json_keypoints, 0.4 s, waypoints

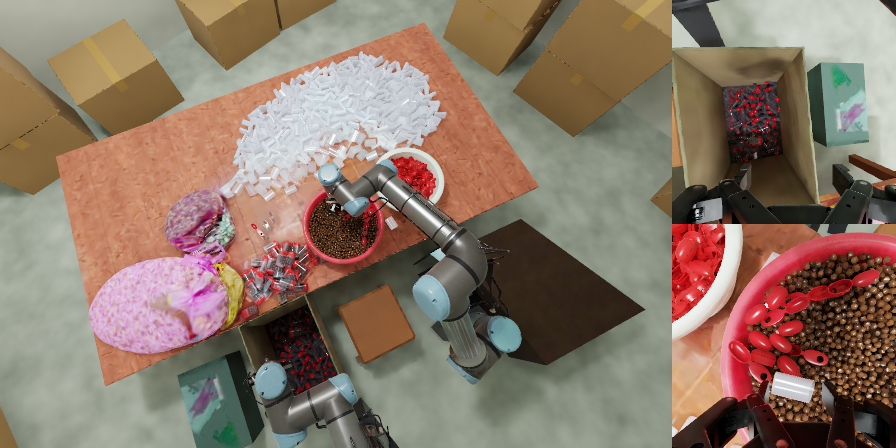R 748 -226 129, -8 -14 -99, -38 92 -10, 62. L 438 370 217, 8 19 -98, 37 91 21, 87. Camera 419 96 1349, 22 -19 -96, -66 -75 0
{"right": {"points": [757.4, -208.7, 247.6, 764.0, -263.4, 133.4, 732.4, -187.7, 125.0]}, "left": {"points": [429.0, 347.1, 333.9, 458.2, 418.8, 227.7, 418.6, 321.4, 205.4]}}

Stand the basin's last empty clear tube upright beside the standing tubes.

{"right": {"points": [749.8, -224.4, 249.4, 757.1, -269.6, 131.1, 742.0, -188.4, 128.0]}, "left": {"points": [429.0, 346.7, 334.7, 458.1, 418.6, 228.4, 418.0, 321.2, 206.1]}}
